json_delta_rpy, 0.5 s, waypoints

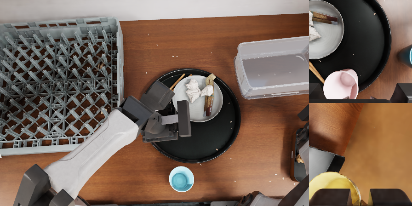R 180 -583 166, 10 -90 -42, 38 -35 85, 2. L 244 25 126, 5 -37 -93, -100 0 -5, 38. Camera 37 17 902, 36 1 -93, -3 -100 -2

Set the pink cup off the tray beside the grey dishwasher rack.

{"right": {"position": {"x": -14.2, "y": -16.7, "z": -15.2}, "rotation": {"roll": 29.6, "pitch": -7.7, "yaw": 0.6}, "grip": 0.00}, "left": {"position": {"x": 8.0, "y": -12.7, "z": -46.7}, "rotation": {"roll": -0.8, "pitch": 0.0, "yaw": 1.2}, "grip": 0.50}}
